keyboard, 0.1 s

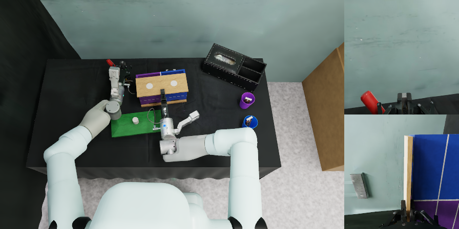R -49 1017 515, -13 -1 99, -1 100 0, 6. L -246 1037 678, 7 8 99, 100 4 -7, 8. Camera 1177, -1 93 37, 100 1 0

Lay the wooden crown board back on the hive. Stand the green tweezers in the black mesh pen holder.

R> f1 x6 L> x8
